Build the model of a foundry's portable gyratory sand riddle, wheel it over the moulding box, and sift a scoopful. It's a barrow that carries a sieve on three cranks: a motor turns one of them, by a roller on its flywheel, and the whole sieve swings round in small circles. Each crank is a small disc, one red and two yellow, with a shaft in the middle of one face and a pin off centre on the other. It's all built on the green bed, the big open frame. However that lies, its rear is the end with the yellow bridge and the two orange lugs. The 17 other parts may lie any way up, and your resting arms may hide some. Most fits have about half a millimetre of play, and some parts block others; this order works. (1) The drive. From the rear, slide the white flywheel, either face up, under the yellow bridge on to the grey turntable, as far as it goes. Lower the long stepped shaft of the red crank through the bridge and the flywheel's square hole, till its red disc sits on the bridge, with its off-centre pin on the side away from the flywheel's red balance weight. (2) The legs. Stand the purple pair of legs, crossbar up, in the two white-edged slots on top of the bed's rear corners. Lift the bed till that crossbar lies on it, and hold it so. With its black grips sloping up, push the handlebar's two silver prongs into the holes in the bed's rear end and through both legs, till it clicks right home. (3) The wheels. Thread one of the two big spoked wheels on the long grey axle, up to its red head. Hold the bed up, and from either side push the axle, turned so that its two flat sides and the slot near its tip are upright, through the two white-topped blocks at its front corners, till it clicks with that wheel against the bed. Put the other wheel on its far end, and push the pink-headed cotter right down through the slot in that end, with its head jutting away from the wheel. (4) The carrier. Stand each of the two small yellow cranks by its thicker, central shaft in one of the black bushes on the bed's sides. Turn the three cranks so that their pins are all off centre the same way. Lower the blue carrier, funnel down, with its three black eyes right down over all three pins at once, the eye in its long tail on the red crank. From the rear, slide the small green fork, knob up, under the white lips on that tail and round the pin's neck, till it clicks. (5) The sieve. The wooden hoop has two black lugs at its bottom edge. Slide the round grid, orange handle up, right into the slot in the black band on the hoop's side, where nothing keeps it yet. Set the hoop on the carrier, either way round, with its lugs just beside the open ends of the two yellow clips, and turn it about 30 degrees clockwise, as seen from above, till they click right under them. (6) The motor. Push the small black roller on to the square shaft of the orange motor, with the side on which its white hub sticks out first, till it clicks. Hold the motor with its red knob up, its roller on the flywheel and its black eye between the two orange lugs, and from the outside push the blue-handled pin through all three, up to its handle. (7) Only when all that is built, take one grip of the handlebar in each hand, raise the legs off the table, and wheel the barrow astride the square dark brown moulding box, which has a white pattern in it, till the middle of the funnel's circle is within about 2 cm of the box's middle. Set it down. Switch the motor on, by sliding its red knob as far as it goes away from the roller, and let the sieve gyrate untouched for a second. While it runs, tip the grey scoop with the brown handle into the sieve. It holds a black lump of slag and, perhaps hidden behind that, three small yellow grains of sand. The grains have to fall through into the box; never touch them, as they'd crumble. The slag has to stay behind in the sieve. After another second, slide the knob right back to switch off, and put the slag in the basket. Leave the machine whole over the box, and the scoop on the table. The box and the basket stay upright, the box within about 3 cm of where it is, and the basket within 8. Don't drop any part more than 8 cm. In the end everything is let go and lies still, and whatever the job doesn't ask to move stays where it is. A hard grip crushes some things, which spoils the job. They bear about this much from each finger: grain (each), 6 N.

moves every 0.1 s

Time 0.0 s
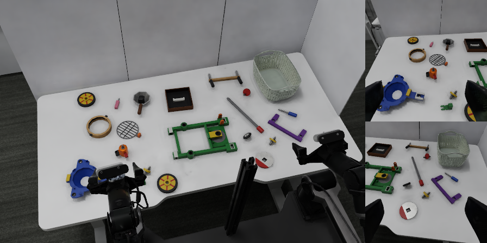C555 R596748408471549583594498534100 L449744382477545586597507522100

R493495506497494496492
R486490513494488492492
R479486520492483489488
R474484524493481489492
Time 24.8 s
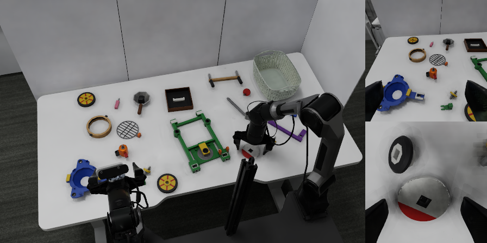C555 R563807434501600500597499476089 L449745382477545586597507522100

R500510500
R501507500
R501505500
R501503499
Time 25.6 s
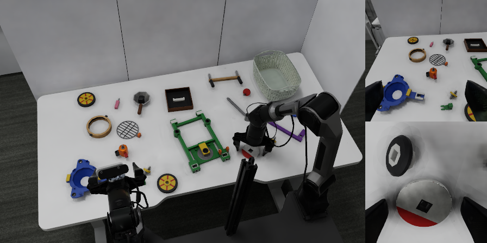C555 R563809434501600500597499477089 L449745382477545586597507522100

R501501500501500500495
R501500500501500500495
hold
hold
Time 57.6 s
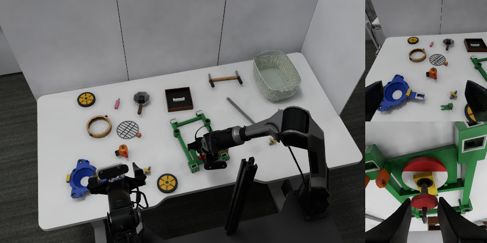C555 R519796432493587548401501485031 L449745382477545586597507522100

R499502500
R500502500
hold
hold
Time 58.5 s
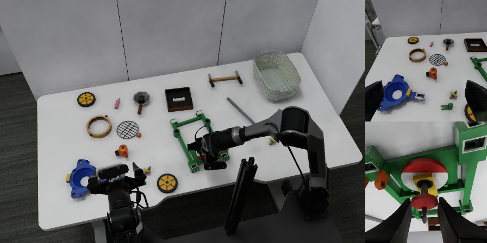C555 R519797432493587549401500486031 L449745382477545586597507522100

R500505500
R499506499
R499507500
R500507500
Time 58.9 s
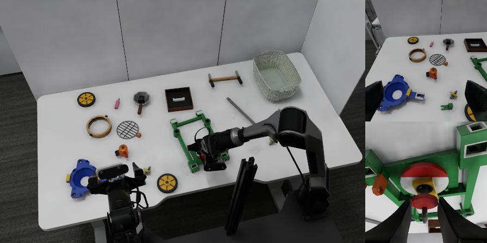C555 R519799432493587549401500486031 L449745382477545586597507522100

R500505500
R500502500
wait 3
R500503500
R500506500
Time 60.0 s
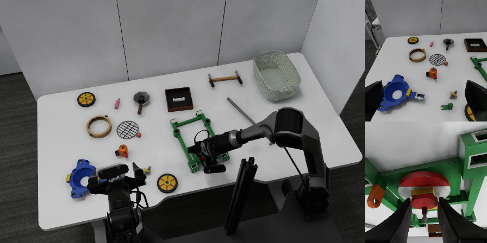C555 R519802432493587549401500486031 L449745382477545586597507522100

R500503500
R500500500
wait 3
R500500500500500500520
R500499500500500500520
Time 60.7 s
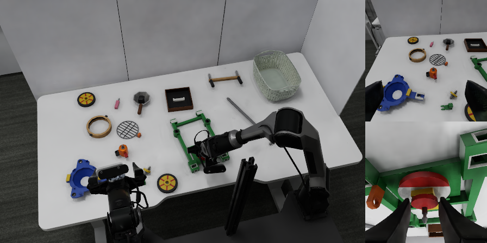C555 R519802432493587549401500486041 L449745382477545586597507522100

R500494497500500500516
R501488494
R501477488
R502466482
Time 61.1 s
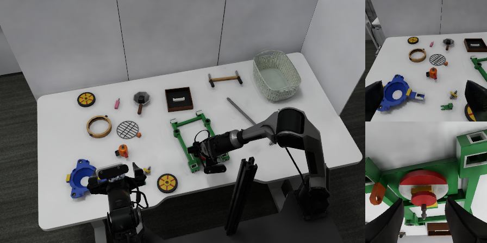C555 R519799430493587549401500485050 L449745382477545586597507522100

R503472486
R502482492
R500489497
R500491499
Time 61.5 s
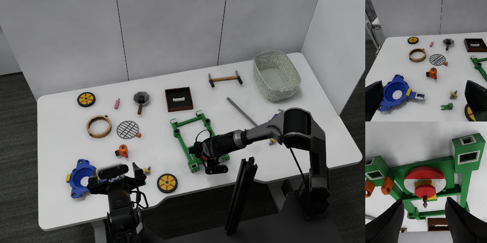C555 R520795428493587549401501485050 L449745382477545586597507522100

R499491499
R499493499
R499496499
R499498499
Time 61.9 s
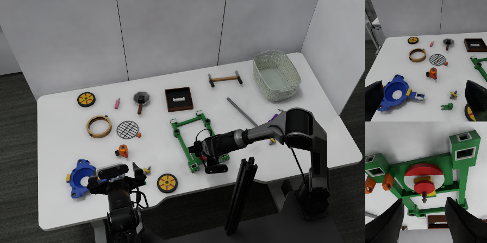C555 R520794427493587549401500485050 L449745382477545586597507522100

hold
hold
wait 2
R510501503499508502500
R521501507498516504500
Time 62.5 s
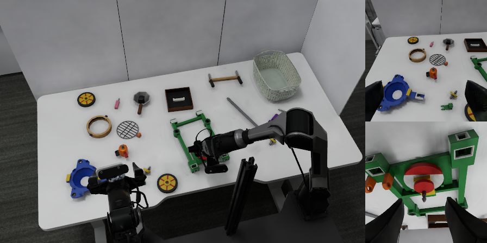C555 R520793427493587549401499488050 L449745382477545586597507522100

R530502509496522506500
R536505510496525505500
R536506510496525505500
R536506509496525505500
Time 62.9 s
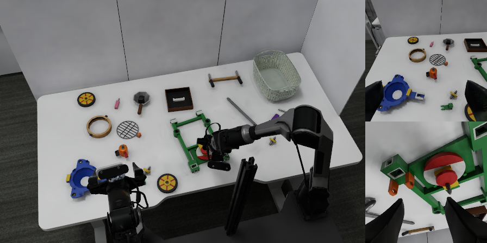C555 R528793430498588547401492511050 L449745382477545586597507522100

R536505509496525505496
R535505509495525505500
R535505509495525505500
R536506509495526505500
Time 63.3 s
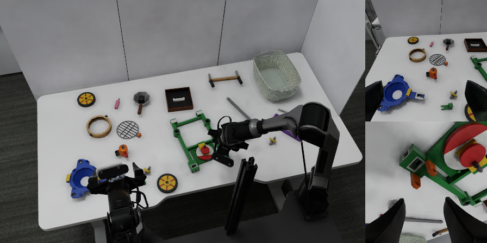C555 R540793434505591542410486540047 L449745382477545586597507522100

R536506508496526505500
R535506508496525505500
R534505507496525506500
R534505507496525506500
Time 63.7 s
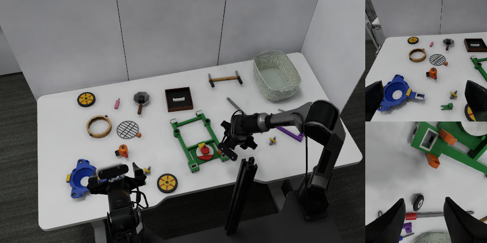C555 R550793437511592537425483564047 L449745382477545586597507522100

R533505507496525506495
R532506507495524507495
R531506507495524507500
R531506507496524507500
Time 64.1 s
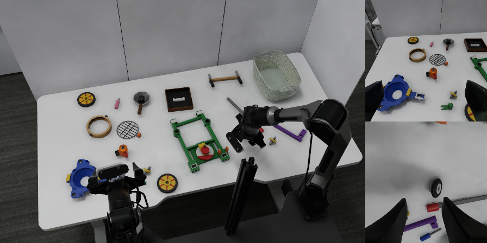C555 R561794440515595529447483583042 L449745382477545586597507522100

R530506507496524507500
R530505508496524507500
R529505508496524507500
R529505507497524508500
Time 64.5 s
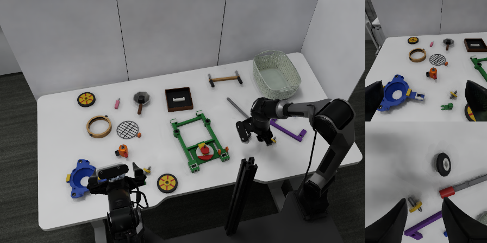C555 R572794443515597521472484595042 L449745382477545586597507522100

R529506507497524508500
R529506507497525507500
R529505507496525507500
R529505508497524507500
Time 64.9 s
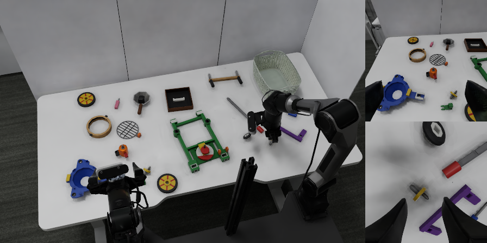C555 R581795445513598513501487599042 L449745382477545586597507522100

R529504508497524507500
R529504509497523507500
R528503509497523507500
R528503510497523507500
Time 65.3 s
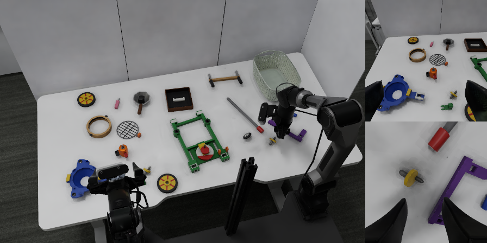C555 R591795448508599507528491595042 L449745382477545586597507522100

R518503508498516504500
R517505506497514504500
R518506504496514503500
R519506504496515504500
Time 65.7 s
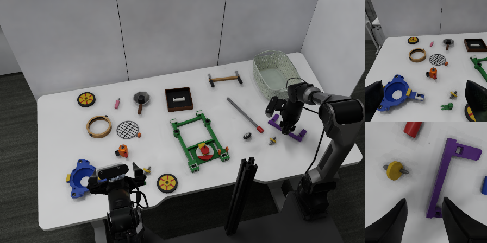C555 R597795451504600505545494589042 L449745382477545586597507522100

R513506502497510502500
R511506501497509502500
R510506501497508502500
R510506502497509502500
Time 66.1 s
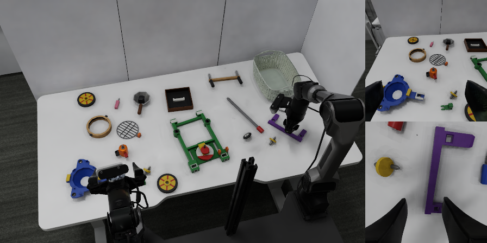C555 R600795452502600503552496585042 L449745382477545586597507522100

R510505502497508502500
R510505501497508502500
R510506501497508502500
R508506501497507502500
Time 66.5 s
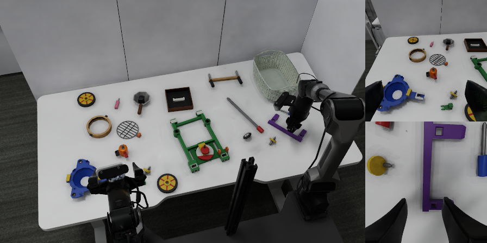C555 R603795453500600502560499580042 L449745382477545586597507522100

R505506500497504501500
R503505499498502500500
R502505499
R502505499
R502505499
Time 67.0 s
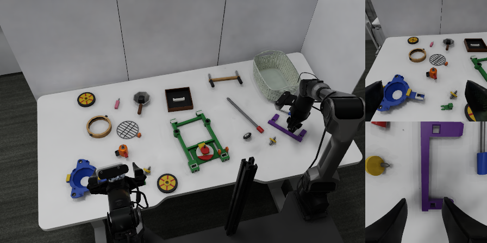C555 R604796453499600500561500579042 L449745382477545586597507522100

R502504499
R502503499
hold
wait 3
R500511501
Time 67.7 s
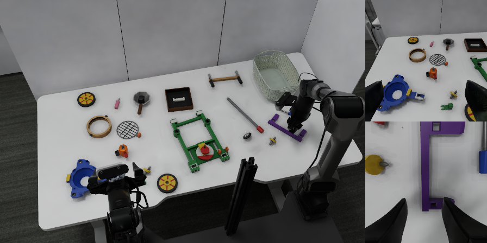C555 R604797452500600499562501579042 L449745382477545586597507522100

R500522501500501501500
R500528500
R500528500
R499522500
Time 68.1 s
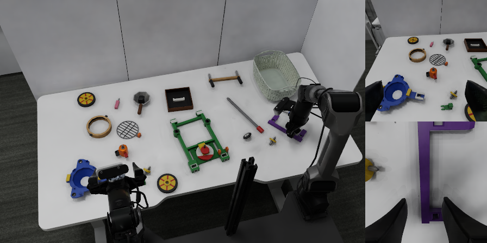C555 R605805452499600498563502578042 L449745382477545586597507522100

R499517500
R499512500
R499509500
R499505500
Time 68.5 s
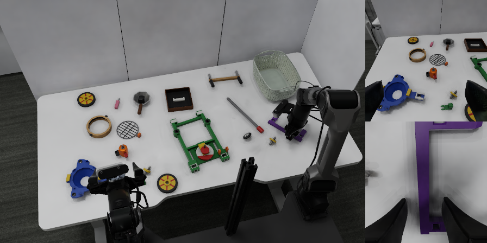C555 R605809453499600499563501578042 L449745382477545586597507522100

R499503499
R499502499500500500493
R499502499500500500493
R499501499
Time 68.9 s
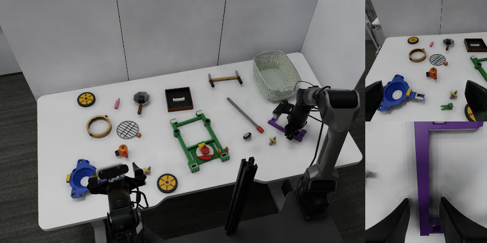C555 R605809453499600499563501578035 L449745382477545586597507522100

hold
hold
hold
R499500499501500500495
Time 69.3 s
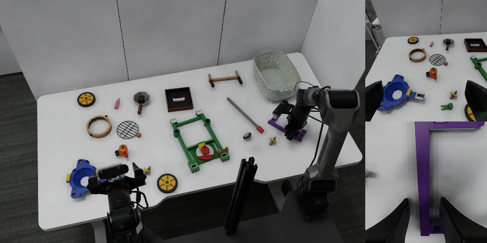C555 R605809452499600499563501578035 L449745382477545586597507522100

R499500499501500500495
hold
hold
hold
hold
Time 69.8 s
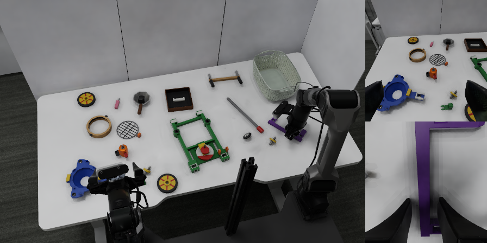C555 R605809452499600500563501578031 L449745382477545586597507522100

R500500500500500500469
R500500500499500500469
R500500501500500500485
R500500501500500500489
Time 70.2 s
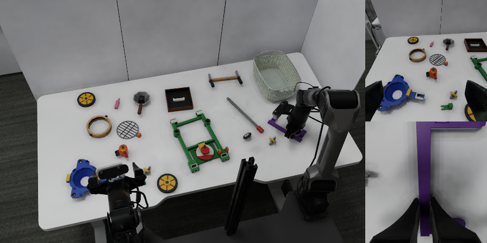C555 R604809452499600499563501578011 L449745382477545586597507522100

R500500501500500500489
R500500501500500500489
R501491501
R501482501
R500475502
R500470502
R500477502
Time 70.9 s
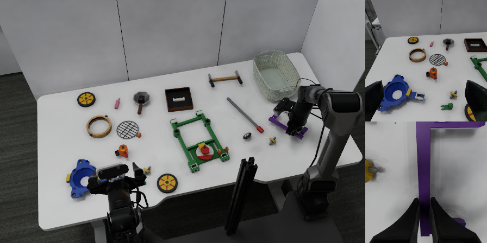C555 R604804452499600499563501578011 L449745382477545586597507522100

R500486501
R500492502
R500494502
R500494502
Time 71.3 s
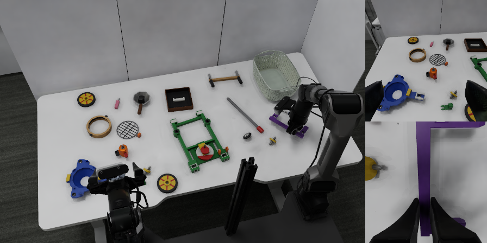C555 R604802452499600499563501578012 L449745382477545586597507522100

R500494503
R500495502
R500497502
hold
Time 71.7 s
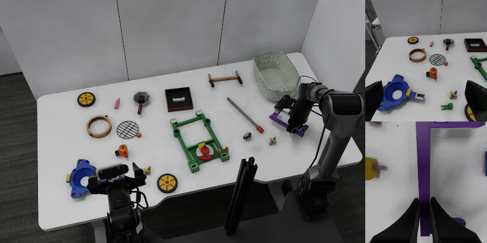C555 R604801453499600500563501578012 L449745382477545586597507522100

hold
hold
hold
R480488498502496506490 L495487519503498493488
R459476497504493512490 L491473537505496486488
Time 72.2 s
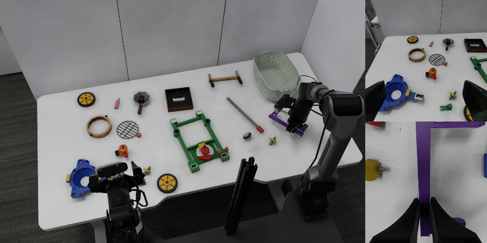C555 R602799453496600501562501579012 L449744384478546586597503523091

R451472496505491514490 L494468546507497484483
R452474496505492514490 L499469546509498486488
R457477497504492512490 L502474543508499488494
R471484498503495508490 L502482530506500492500
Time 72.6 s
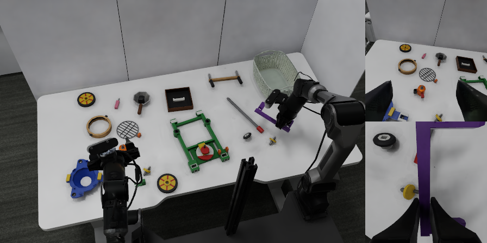C555 R588791452483598505555505583012 L448736397483544588596488525077

R471484498503495508490 L507484530505501492488
R467482498504494510490 L512485534505503491488
R462478498504493511490 L516484539505504490494
R471483498503495509490 L513486529505503492500
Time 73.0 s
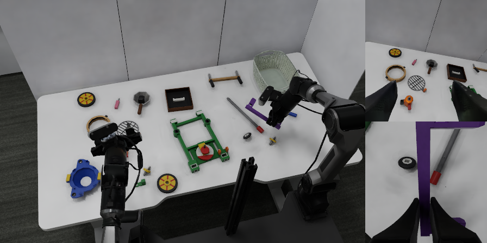C555 R577784451472596508548507587012 L451732409489542590595477522066

R471483498503495509490 L517488528504503492488
R467482498503494510490 L522490531504504491488
R461478497504493511490 L526490536504505490494
R470483498503495509490 L519491527504504493500
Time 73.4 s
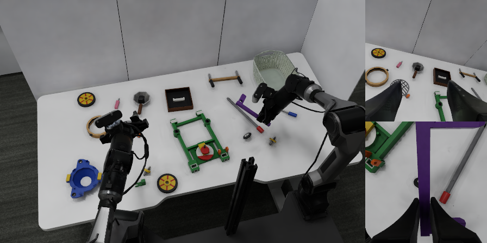C555 R567778450462592510542508590012 L457730419497541591592466518054

R470483498503495509490 L523493525503505493488
R467481498504495510490 L528494526503506492488
R462477498505494511490 L533495529503507490495
R471482499504495509490 L525495522503506493500
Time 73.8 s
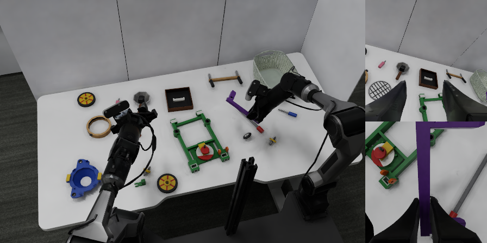C555 R557773449453587510536509593012 L465730427506539592590458512043

R470482499504495509490 L528496520502506493488
R467480499504495510490 L533498520501507493488
R461477499505494511490 L539500523501508490494
R471482500504496509490 L529499517501507493500
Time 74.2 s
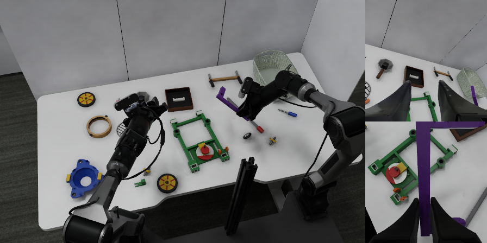C555 R546766448443582509528509595012 L475731433515539591587451506031

R471483501504496509490 L531500515501507493500
R467481501505496510490 L535503514499508493500
R461478502506495511490 L542503515499509490500
R470484503504496509490 L532501511500507493500
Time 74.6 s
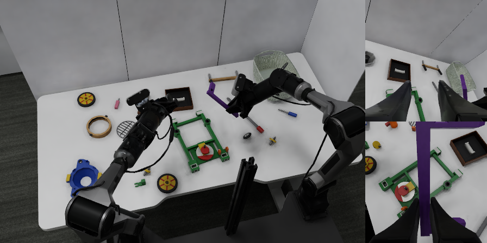C555 R536759447435575509521507597012 L486734438526540588583445500031

R483493504502499505490 L533502509499507492500
R493501505 L537504508498508492500
R497503505 L543507509498510492500
R497504505 L533504506499507493500
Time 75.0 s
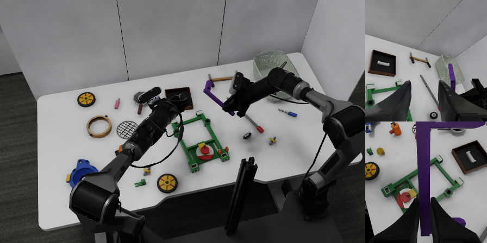C555 R534758447433573509520506598012 L497737441536540584580440495031

R497504505 L534505504498507492500
R497504505 L536506503497507492500
R498503504 L537508502496508492500
R499501503 L533507502497507493500
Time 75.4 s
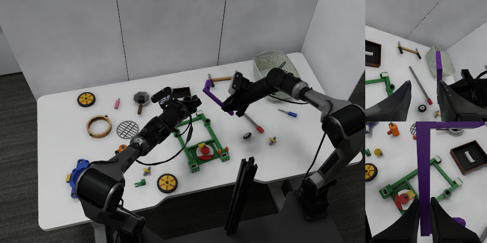C555 R533759448432573510521506598012 L507741442545541580575434492031

R499501501 L527505504498505494500
L522503506498504495500
L518501506499503496500
L515500505499503496500
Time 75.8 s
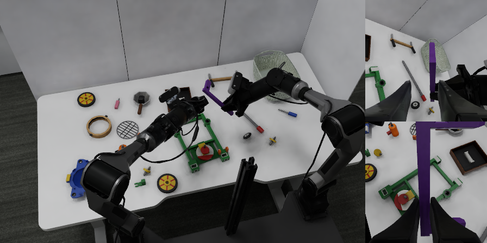C555 R533759448432573510521506597012 L513743444549541577571431492031

L513500504500503497500
L512500504500503498500
L512499504501503498500
L512499504
